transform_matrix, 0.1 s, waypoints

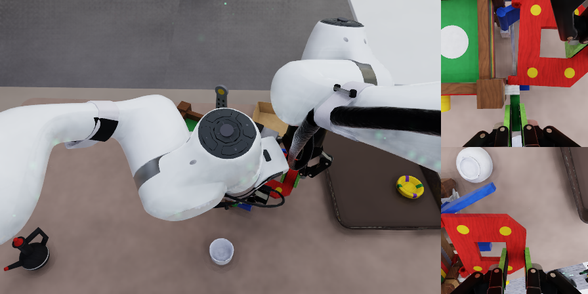R 431 -194 118, -23 11 -97, -43 -90 0, 26. L 382 -77 116, 30 -8 -95, -35 -94 -3, 14. Camera 12 -52 743, 63 2 -78, 3 -100 0
right matrix: 0.875 -0.429 -0.225 0.431 -0.414 -0.903 0.111 -0.194 -0.251 -0.003 -0.968 0.118; gripper: 0.026
left matrix: 0.887 -0.351 0.299 0.382 -0.343 -0.936 -0.081 -0.077 0.308 -0.031 -0.951 0.116; gripper: 0.014

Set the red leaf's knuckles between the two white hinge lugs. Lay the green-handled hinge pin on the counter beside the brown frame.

right matrix: 0.875 -0.426 -0.230 0.429 -0.413 -0.905 0.108 -0.194 -0.254 0.000 -0.967 0.118; gripper: 0.041
left matrix: 0.886 -0.349 0.306 0.385 -0.340 -0.937 -0.083 -0.077 0.316 -0.030 -0.948 0.117; gripper: 0.030
